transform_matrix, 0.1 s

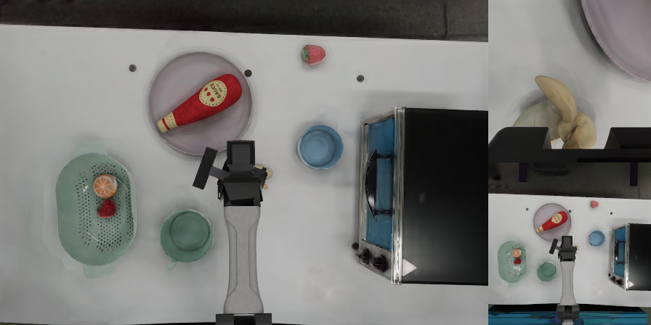R 487 -36 45, 12 -4 -99, 94 -33 12, 15. Camera 516 27 1046, 2 -2 -100, 2 -100 2
matrix: 0.328 0.937 0.116 0.487 0.945 -0.326 -0.043 -0.036 -0.002 0.124 -0.992 0.045; gripper: 0.015

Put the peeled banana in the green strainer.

matrix: 0.329 0.938 0.113 0.486 0.944 -0.326 -0.041 -0.036 -0.002 0.120 -0.993 0.049; gripper: 0.000
